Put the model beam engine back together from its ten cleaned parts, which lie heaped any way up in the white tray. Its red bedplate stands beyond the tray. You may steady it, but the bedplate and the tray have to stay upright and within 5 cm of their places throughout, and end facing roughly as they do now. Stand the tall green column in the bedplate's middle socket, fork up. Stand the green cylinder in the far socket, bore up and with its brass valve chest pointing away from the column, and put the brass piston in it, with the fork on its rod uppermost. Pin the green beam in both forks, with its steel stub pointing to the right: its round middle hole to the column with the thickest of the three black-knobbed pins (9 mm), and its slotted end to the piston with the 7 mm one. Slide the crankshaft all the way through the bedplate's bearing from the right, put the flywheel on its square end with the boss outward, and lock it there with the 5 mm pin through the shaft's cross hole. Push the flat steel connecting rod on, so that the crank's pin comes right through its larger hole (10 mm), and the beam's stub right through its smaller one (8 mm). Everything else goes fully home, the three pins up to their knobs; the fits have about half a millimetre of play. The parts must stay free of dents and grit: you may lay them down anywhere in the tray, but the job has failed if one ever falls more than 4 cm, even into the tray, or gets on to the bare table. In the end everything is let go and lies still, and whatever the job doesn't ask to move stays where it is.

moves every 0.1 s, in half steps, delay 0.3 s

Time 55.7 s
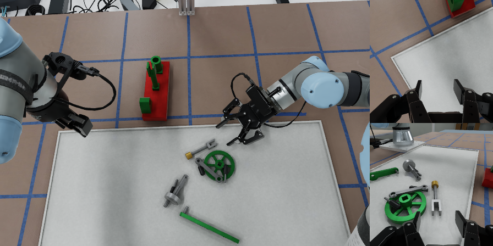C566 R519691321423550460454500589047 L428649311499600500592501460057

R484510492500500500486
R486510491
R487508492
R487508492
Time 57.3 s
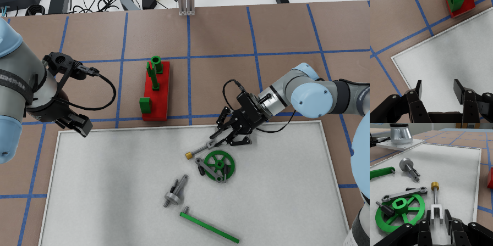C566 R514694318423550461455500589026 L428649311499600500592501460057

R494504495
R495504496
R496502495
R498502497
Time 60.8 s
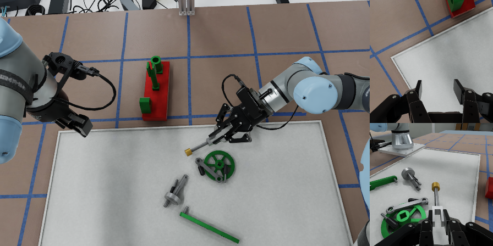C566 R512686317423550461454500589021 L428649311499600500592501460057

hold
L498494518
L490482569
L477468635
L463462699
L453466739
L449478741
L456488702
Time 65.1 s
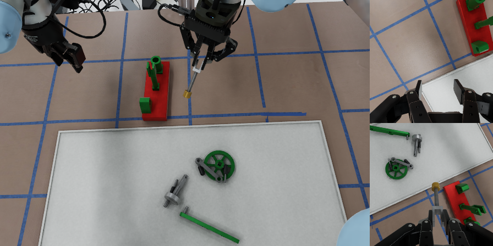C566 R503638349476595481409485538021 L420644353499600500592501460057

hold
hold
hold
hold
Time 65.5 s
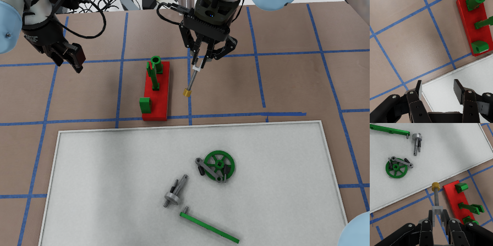C566 R502637349476595482409484538021 L420644353499600500592501460057

hold
R497506507502498499490
R489520523509494496490
R475538548522486489490
R457558578536478481490
R438572606550472477490
R418580626563468472490
R397578638571466469490
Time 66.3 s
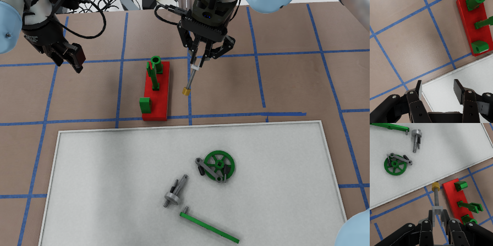C566 R500641354480597488407485532021 L420644353499600500592501460057

R383570639577468469490
R372556630579470470490
R371542612576474472490
R379528592570480477490
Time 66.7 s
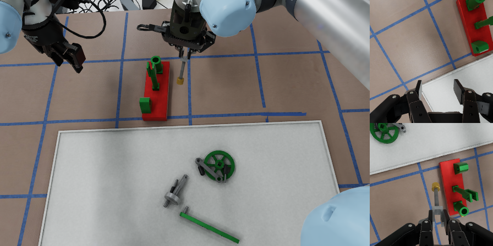C566 R491649367491599511402489517021 L420644353499600500592501460057

R394516569559486482490
R421510547543490488490
R447506529529494492490
R469504515516496496490
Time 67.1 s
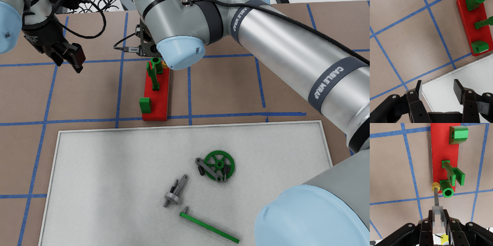C566 R476654381499592540400497505021 L420644353499600500592501460057

R484504509508498497490
R492504503
R497502502
hold
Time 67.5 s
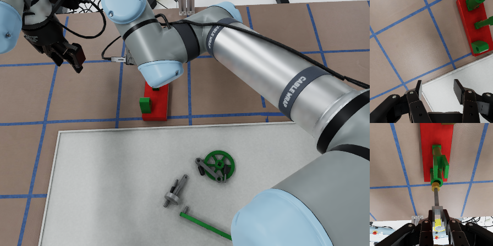C566 R469654384500586551400499502021 L420644353499600500592501460057

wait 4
R500506497
R500510497
R500512497
R499516498
R499514498
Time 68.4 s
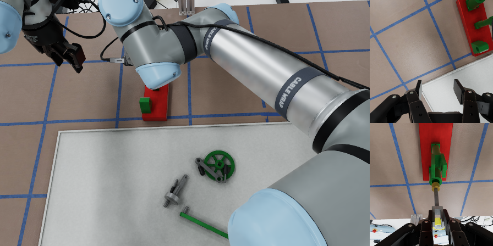C566 R469655384501586551400500502021 L420644353499600500592501460057

R499514498
R500510497
R500510497
R500508497
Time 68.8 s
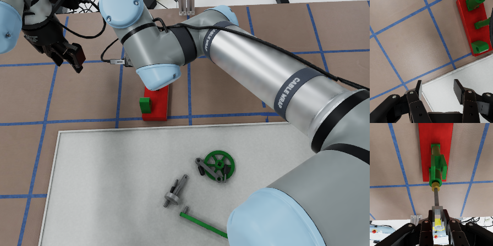C566 R469656384501586551400500502021 L420644353499600500592501460057

R500506497
R500506497
R499504498
R500504500
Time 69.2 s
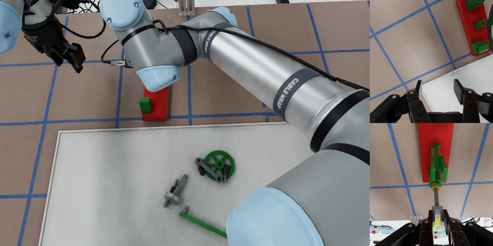C566 R469657384501586551400500502021 L420644353499600500592501460057

hold
R501502502
R503502500
hold
R500500500
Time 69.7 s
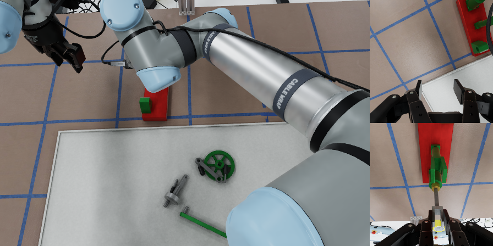C566 R469657384501586551400500502021 L420644353499600500592501460057

R500500500
R500500500
hold
R500502500
R500510500
R500518500
R500524500
R500528500
R500528500
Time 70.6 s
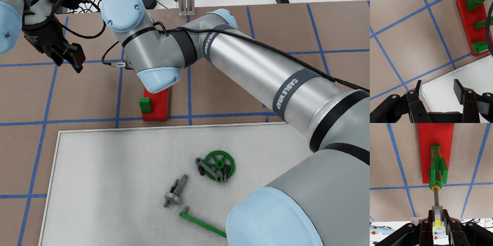C566 R469658384501586551400500502021 L420644353499600500592501460057

R500526500
R500524500
R500522500
R500522500
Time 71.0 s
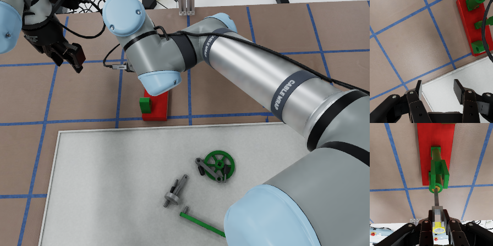C566 R469661384501586551400500502021 L420644353499600500592501460057

R500520500
R500516500
R500514500
R500512500
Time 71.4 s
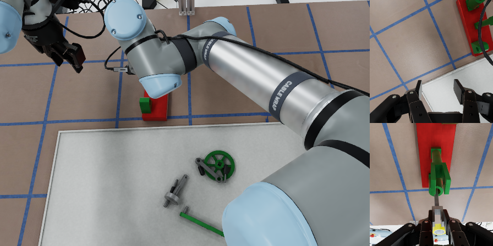C566 R469664384501586551400500502021 L420644353499600500592501460057

R500512500
R500512500
R500512500
R500512500
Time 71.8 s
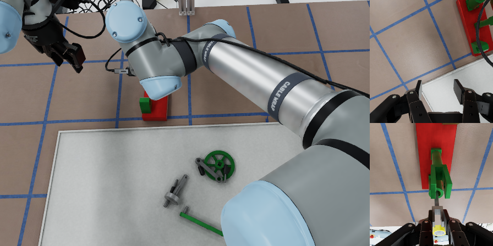C566 R469665384501586551400500502021 L420644353499600500592501460057

R500510500
R500510500
R500510500
R500510500
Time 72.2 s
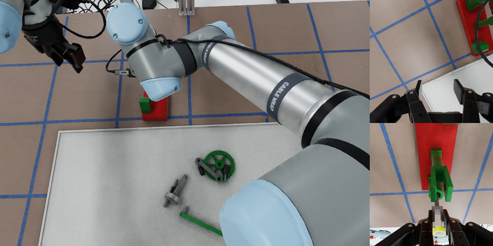C566 R469666384501586551400500502021 L420644353499600500592501460057

R500510500
R500510500
R500510500
R500510500
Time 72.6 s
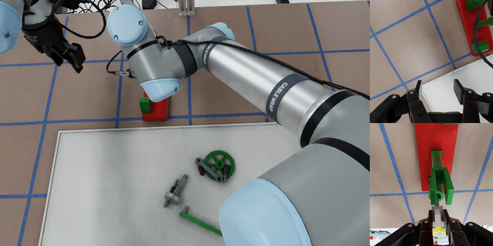C566 R469667384501586551400500502021 L420644353499600500592501460057

R500508500
R500506500
R502504499
R500504500
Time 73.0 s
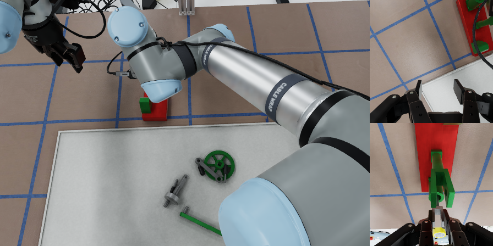C566 R469668384501586551400500502021 L420644353499600500592501460057

R500502500
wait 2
R500502500500500500514
R499502498500500500514
R499500498500500500514
R499500498500500500514
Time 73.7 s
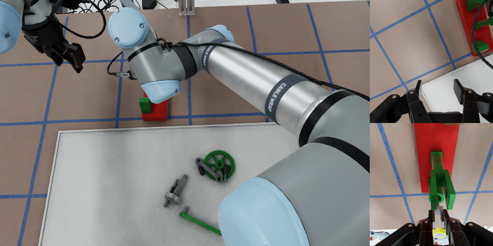C566 R469669384501586551400500502021 L420644353499600500592501460057

R499502498500500500514
R500500500
hold
hold
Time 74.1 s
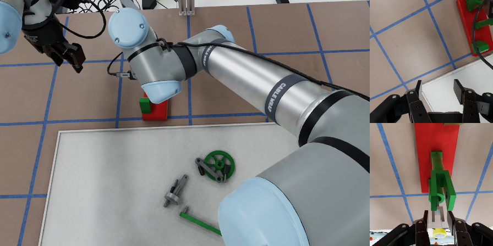C566 R469669384501586551400500502035 L420644353499600500592501460057

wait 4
R501490494
R500482490
R500460480
R499436471
R505410462500496500500
R509390454497494500500
R520378439496488498500
R528374426495482496500
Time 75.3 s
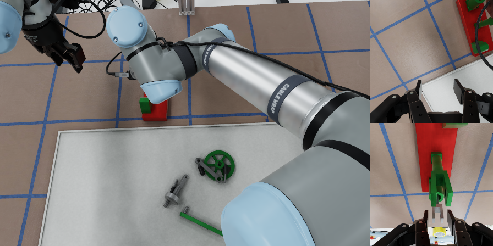C566 R469664382501586551400500502035 L420644353499600500592501460057

R524402438496484498500
R519432454496488498500
R513460473499494498500
R508480487
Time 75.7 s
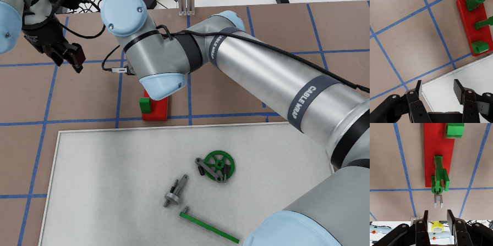C566 R471649374499587549400501496035 L420644353499600500592501460057

R505488494
R502494496
R502496499
hold
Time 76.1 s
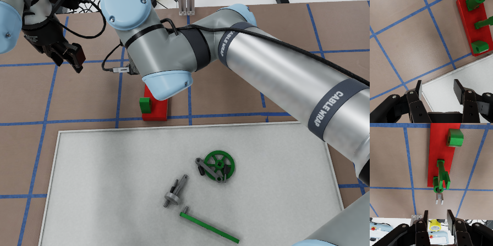C566 R472646371498587549400501494035 L420644353499600500592501460057

hold
hold
hold
R502504496498498501500
